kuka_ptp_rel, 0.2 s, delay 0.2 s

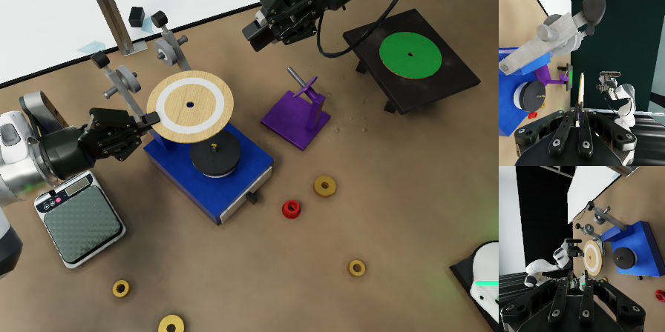R joints -16 -3 31 -125 77 113 -27, 497 -172 398, 0 91 -42, 1 -42 -91, 30. L joints 11 28 -44 -120 -104 125 59, 497 19 294, 3 -100 -2, 1 -2 100, 5. Camera 136 4 788, 39 -18 -90, -42 -91 0

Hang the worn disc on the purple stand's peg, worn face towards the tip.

R: GRIP(29.8)
L: PTP_REL {A1 -0.50, A2 0.56, A3 -0.04, A4 0.86, A5 0.30, A6 0.02, A7 -0.11}
L: GRIP(0.4)
